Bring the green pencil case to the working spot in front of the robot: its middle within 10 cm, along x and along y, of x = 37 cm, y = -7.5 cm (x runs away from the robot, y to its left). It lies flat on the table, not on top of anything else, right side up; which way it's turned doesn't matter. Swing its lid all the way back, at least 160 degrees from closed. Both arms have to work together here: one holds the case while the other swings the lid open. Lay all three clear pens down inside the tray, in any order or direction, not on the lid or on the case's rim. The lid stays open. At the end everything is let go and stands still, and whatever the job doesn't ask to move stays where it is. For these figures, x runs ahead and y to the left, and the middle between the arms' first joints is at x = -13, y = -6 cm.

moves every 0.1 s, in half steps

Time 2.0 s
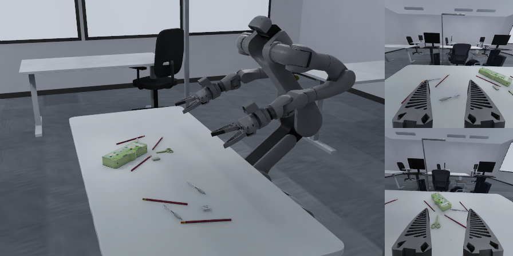C520 R482654761413538470466497594119e638602794 L525652637412536469466498594119e678597692

R486468492496494493500
R473436485492488486500
R449458466487478477500
R432498455483472468500
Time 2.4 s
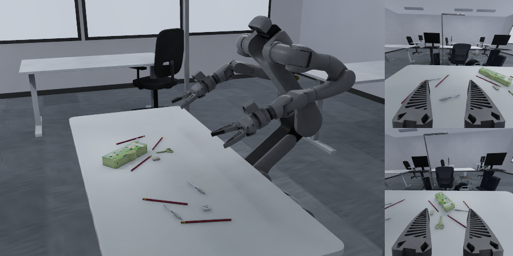C520 R477650759421547460458506591119e625618798 L525652637412536469466498594119e678597692

R405524443478464460500e141726560
R382532430477456453500e104628639
R361546435491450455500e118526668
R348562444506446458500e136452661
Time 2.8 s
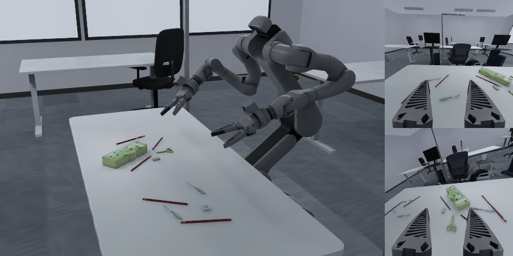C520 R467658747441555441446527579119e584642809 L525652637412536469466498594119e678597692

R336560458529448470500e152398622
R329554471547454481500e180360573
R332540485560462497500e224352521
R331522495563468511500e265360471
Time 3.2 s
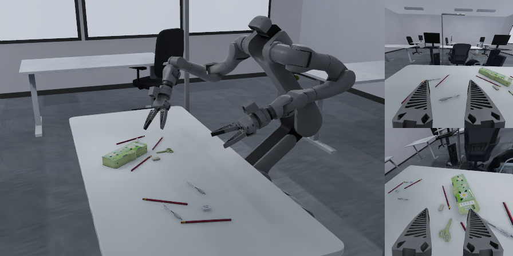C520 R447675733475577442425523563119e531625822 L525652637412536469466498594119e678597692

R347514500554474516500e322388449
R363514500548478517500e359410438
R391520501532486517500e410442452
R417526495517492514500e454472466
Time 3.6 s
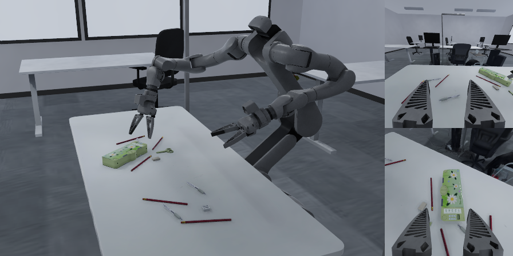C520 R429685734476589461417502555119e510613814 L525652637412536469466498594119e678597692

R460514490504496507500
R486496487
R493492492
R495496496
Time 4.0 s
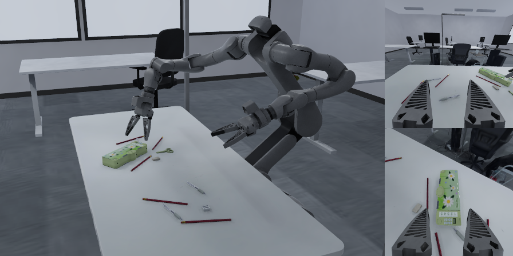C520 R426686733474589461416500554119e508612813 L525652637412536469466498594119e678597692

R498498496
R498498496
R498498496
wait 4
R502518499
R503536501
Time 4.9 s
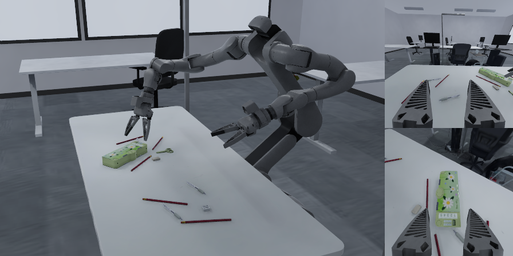C520 R425687732474588461416499554119e508613812 L525652637412536469466498594119e678597692

R506558503
R507570505
R507562505
R506548503
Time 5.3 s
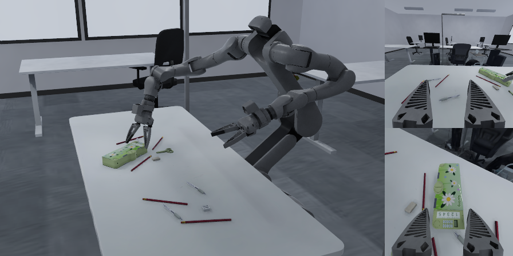C520 R426698732474588461416500554119e511616812 L525652637412536469466498594119e678597692

R504534503
R505526502e501498502
R504518503e497496504
R496506505
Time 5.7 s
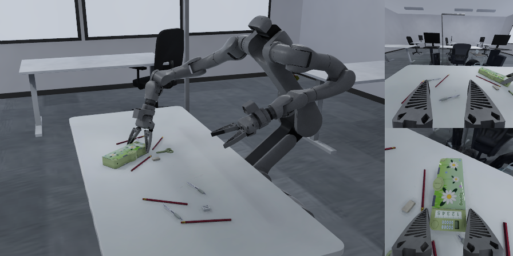C520 R427703731475588460416500554119e511617812 L525652637412536469466498594119e678597692

R494502510500502500495
R498502508502502499495
R499500507
R499500507
